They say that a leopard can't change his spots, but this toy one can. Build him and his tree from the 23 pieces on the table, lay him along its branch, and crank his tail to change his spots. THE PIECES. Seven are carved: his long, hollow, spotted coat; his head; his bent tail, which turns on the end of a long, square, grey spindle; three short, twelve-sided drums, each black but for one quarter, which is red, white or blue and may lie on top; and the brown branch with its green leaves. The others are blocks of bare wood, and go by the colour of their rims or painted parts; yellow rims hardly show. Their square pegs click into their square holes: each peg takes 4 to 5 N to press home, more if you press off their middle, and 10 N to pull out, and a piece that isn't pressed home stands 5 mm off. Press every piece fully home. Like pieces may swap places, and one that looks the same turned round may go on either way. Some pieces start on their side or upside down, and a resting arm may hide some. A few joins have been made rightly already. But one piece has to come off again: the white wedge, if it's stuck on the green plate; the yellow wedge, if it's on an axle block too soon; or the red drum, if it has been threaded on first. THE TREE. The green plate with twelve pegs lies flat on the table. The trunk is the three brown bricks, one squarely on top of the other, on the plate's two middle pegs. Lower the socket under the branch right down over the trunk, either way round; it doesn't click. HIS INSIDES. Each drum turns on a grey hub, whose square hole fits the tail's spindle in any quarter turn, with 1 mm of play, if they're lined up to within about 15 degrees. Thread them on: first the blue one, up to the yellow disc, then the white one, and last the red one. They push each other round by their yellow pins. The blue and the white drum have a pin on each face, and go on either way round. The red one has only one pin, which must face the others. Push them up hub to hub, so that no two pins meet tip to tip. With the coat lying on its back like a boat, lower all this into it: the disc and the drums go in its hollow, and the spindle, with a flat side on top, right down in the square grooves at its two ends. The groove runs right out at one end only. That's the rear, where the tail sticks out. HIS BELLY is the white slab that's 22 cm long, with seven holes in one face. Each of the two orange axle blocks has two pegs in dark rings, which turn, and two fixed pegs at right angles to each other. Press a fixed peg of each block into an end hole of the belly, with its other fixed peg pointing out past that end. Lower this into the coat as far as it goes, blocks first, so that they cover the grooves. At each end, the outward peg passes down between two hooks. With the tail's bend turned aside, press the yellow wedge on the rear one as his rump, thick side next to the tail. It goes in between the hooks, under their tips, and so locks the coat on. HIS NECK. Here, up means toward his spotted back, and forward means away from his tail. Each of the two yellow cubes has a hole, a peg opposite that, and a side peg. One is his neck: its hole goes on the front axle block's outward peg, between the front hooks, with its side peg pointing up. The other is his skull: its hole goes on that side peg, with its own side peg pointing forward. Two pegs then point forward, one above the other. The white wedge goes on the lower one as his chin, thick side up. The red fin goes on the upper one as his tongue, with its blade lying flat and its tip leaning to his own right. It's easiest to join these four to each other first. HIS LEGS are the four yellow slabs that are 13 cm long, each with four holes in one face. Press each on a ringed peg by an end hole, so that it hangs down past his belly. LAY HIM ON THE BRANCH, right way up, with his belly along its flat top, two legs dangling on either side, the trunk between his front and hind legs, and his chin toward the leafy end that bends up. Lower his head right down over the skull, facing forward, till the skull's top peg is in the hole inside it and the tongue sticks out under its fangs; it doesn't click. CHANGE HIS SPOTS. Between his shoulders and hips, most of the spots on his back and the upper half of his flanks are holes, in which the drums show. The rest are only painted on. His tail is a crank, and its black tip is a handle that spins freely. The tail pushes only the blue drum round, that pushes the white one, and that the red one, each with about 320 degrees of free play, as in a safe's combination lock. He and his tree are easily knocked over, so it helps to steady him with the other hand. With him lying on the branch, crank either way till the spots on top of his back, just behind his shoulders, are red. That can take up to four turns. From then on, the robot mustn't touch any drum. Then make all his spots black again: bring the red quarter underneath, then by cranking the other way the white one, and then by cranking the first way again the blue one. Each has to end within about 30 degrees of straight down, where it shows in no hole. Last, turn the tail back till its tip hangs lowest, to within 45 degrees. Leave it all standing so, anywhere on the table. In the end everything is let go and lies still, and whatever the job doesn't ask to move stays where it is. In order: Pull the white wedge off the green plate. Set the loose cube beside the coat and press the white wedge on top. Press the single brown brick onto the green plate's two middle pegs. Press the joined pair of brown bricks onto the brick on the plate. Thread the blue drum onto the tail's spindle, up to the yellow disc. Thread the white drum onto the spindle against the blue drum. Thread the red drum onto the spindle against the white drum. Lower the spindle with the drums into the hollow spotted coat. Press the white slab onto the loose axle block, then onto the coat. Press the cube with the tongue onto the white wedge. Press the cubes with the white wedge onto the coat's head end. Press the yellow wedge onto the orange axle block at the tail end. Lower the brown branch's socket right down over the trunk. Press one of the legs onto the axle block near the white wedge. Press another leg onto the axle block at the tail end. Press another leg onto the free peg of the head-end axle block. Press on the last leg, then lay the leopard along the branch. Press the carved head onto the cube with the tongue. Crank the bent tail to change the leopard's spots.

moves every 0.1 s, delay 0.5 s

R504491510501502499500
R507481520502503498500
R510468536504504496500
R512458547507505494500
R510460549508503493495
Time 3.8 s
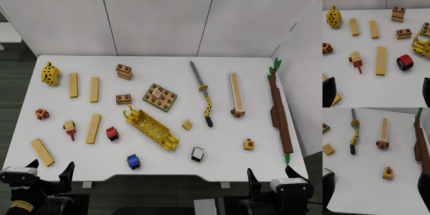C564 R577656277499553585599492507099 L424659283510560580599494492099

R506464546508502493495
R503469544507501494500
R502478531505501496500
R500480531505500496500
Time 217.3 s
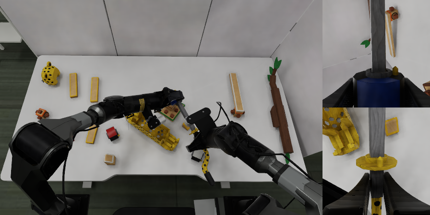C564 R534680306482595527587502550015 L519669341586536537460592505052

R497498501 L506502489499503499490
R497498501 L507502489499503500490
R498498501 L507502489499504500490
R498498501 L507502489499504499490
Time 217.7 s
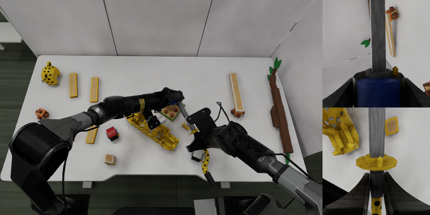C564 R534680306483595527587502550015 L519669341586536537460591505052

R498499501 L506502489499503499490
R498499501 L507502489499503500490
R498498502 L507502489499504500490
R498498501 L506502489499504499490
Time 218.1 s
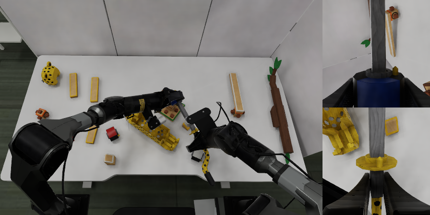C564 R534680306483595527587502550015 L519669341586535537460592505052

R498499501 L506502489499503499490
R498499502 L507502489499503500490
R498498502 L507502489499504500490
R498498501 L506502489499504500490
R498498501 L506502489499503499490
R498498502 L507502489499503499490
R498498502 L507502489499504500490
R498498501 L506502489499504500490
R498498502 L506502489498503499490
R498498502 L506502489499503499490
R498498502 L504501492
R498498502 L502499495499501500490
R498498502 L502499495
R498499502 L503500495
R498499501 L503501494499502499520
L503501494499502499520
L503501494499502499517
R502502498 L502501495
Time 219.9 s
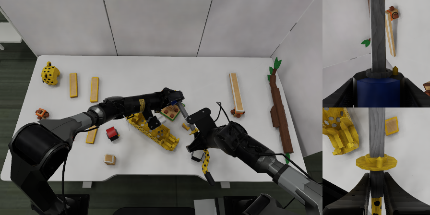C564 R534680306483595527587502550015 L519669341586535538460591505052

R504503497 L502501496
R504503497 L502501496
R504503497 L502501496
R503503496 L490502490498501501500
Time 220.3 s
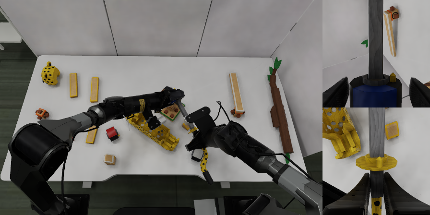C564 R532679308481594529587503549015 L519668340586535538460591505070

R503503496 L479502485497502502500
R503503496 L481493475496503499500
R504503497 L488484468495504496500
R504503497 L495487476496503496500
R510497504500500496490 L507485478492501494500
R516490511501500495490 L517483479487499491500
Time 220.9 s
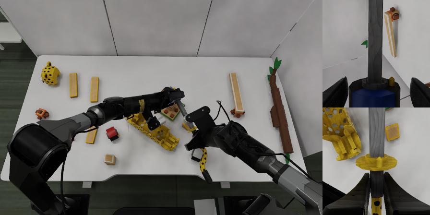C564 R532679308480594529587503549015 L518668339586535537460591505071

R524482518502501493490 L518486485484495491500
R531479522503501491490 L513491494483492492500
R530481519503500490490 L507497501485491494500
R533481516503500490490 L504499504485491495500
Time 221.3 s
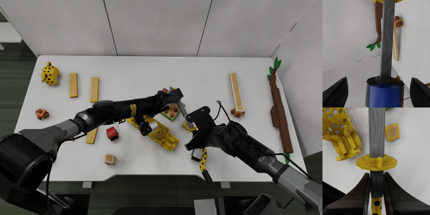C564 R532679308480594529587503549015 L514663333588534535463593503071

R536479514502500490490 L503499505485490495500
R536479512502500491490 L503499506486491496500
R537476502503498493490 L503499506486491496500
R537474494505496495490 L502499507486490495500
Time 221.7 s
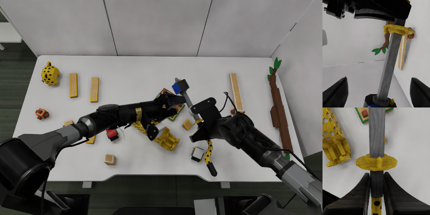C564 R537672314484593533588498547015 L520658328589530534472595487071

R535475489505495496490 L502501507487491495500
R523481478505492501490 L501502508485489495500
R513488468505489505490 L501504509482488495500
R505495467505489505490 L500507509480487494500
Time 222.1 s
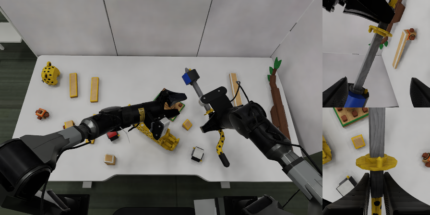C564 R546666319491593536588491546015 L521658329587532538479593470071

R501498471505490505490 L500508509479486494500
R500500483503494503490 L499510508479486494500
R501501492502497501490 L499512508479486494500
R501502497 L499514507479487494505
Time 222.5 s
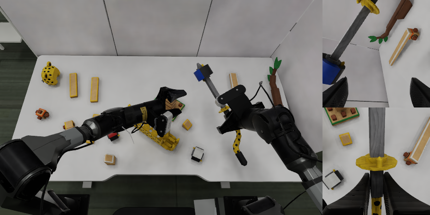C564 R556657316489590543585486550015 L521658332584533543488588455071

R502502498 L499515506479487495500
R502502497 L499516505478487495500
R503502497 L498516503478487495500
R503502497 L498517502479487494500
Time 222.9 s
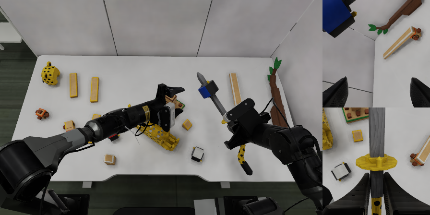C564 R555655309480587546581488558015 L521659334579538548502577436071

R502503497 L498517501479487494500
R502503497 L499517500479487494500
R502503497 L499517499478487494500
R502502497 L500517497478487495500
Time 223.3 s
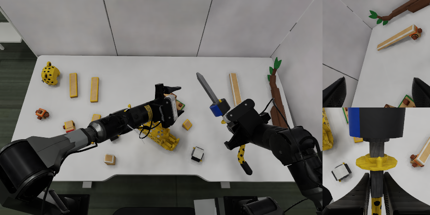C564 R555655309480586547581488558015 L520662336574544551517561422075

R502502497 L500518496479487495500
R502502498 L500518494479487495500
R502502498 L500519493479487495500
R502502498 L501519492478487495500
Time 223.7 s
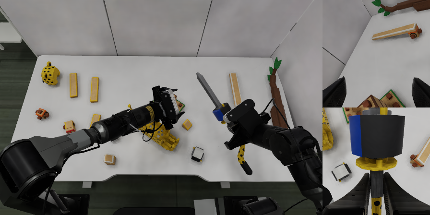C564 R555655309480586547581488558015 L519667337569551551533540415075

R502502498 L501519491478487496500
R502502498 L502519489478488497500
R502501499 L503520487478489497500
L505522483477490499500
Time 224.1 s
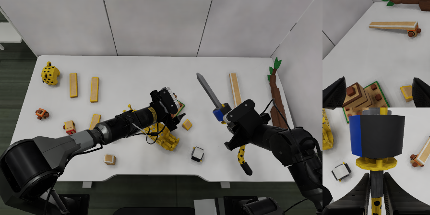C564 R555655308480586547581488558015 L518671335565559548548518414075

L507524480477492501500
L512527474478497506500
L516529471479501509500
L517527471484508513500
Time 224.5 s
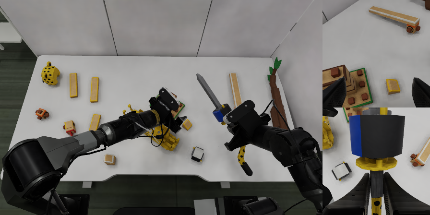C564 R555656308480586546580488558015 L518675333561565544559499420075

L517524472489514514500
L514521476495519514500
L513518480498522513500
L511516483501523513500
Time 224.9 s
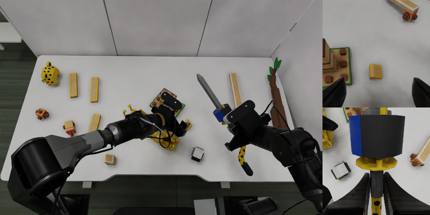C564 R556656308480586546580487558015 L521683325556577531568479430075

L509515485502524512500
L508514487503524511500
L507514488503524510500
L506513488503524510500
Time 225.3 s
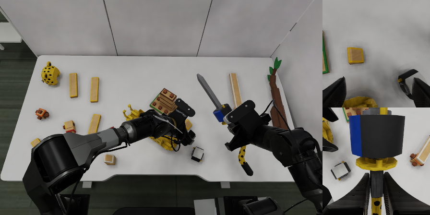C564 R556656308480586546580487558015 L527689317548587514560479423075

L506513487503524509500
L505513487503525509500
L505513487503525509500
L504512487502525508500
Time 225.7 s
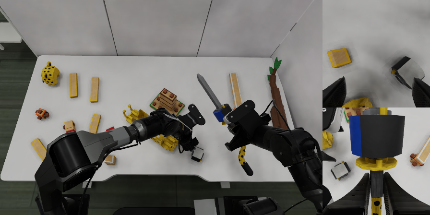C564 R556656308480586546580487558015 L530692313541591505544485411075

L503512486502525508500
L502512487502525508500
L502511487501523507500
L500509490500517506500
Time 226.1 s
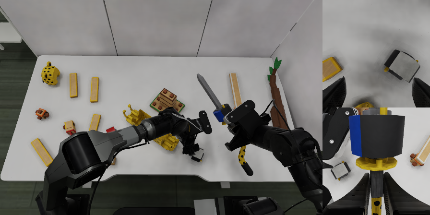C564 R556656308480586546580487558015 L533696309533594498517492402075

L499508491500516505500
L499508491500516505500
L500509491500516504500
L500509490500515504500
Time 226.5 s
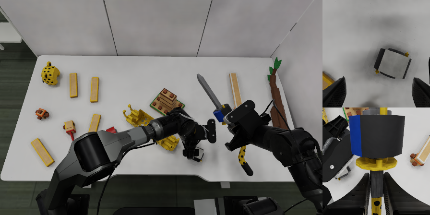C564 R556656308480586546580487558015 L535698305525596492491495401075

L499508491500514504500
L498506493500510504500
L498505495499506503500
L497505497499503502500
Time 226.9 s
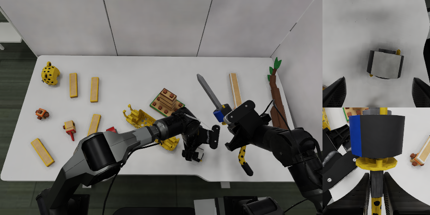C564 R556656308480586546580487558015 L535699303521597489476495403075

L497505498
L497505498
L497505498
L496505498
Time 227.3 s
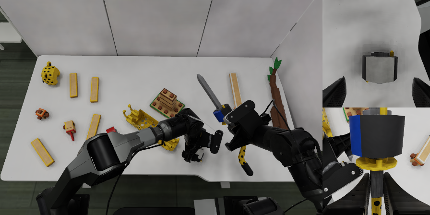C564 R556656308480586546580487558015 L536701301517598487463495407075

L496505498
L496505498
L496505498
L496505498
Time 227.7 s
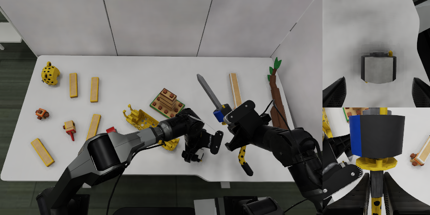C564 R556656308480586546580487558014 L536701300517598487461494408075

L497505498
L497504499
L498504499
L498503499
L498503499
L498502499
L498502499
L498502499
